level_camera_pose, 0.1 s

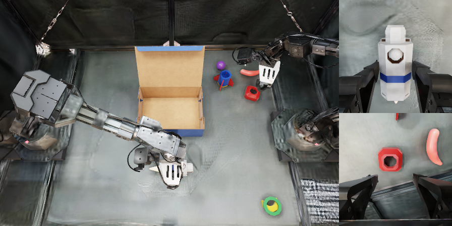R 335 747 488, 1 100 0, 33 0 94, 60. L 3 780 174, 1 100 1, 0 1 -100, 48. Camera 828, -2 90 43, 100 2 0
R584687372501600500533500594060 L501695294501600501500501400048

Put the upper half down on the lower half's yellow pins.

L501696293501600501500501400034
